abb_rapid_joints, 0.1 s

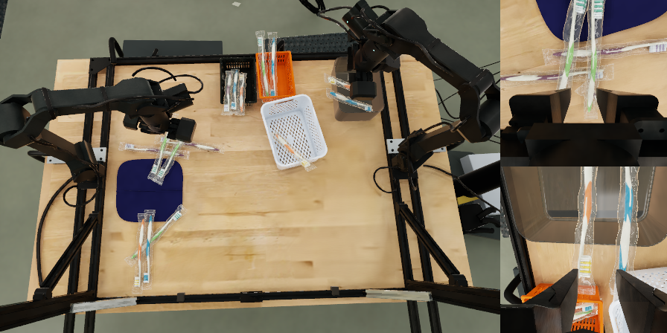R joints -51 83 74 -72 -1 131, 213 -280 175, 14 11 -98, -99 3 -14, 26. L joints 22 86 56 -59 -2 -53, 93 234 81, 3 0 -100, 27 96 0, 31. Camera -270 3 1027, 26 -1 -96, -3 -100 0
T_ROB_R: MoveAbsJ [-50.7,82.8,74.5,-72.0,-0.7,130.6], vmax, fine, tool0;
T_ROB_R: g_MoveTo 26.3;
T_ROB_L: MoveAbsJ [21.8,86.1,55.9,-59.3,-1.7,-53.1], vmax, fine, tool0;
T_ROB_L: g_MoveTo 31.1;

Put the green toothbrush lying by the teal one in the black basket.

T_ROB_R: g_MoveTo 25.9;
T_ROB_L: MoveAbsJ [21.5,82.9,48.7,-56.2,-0.2,-52.5], vmax, fine, tool0;
T_ROB_L: g_MoveTo 31.6;
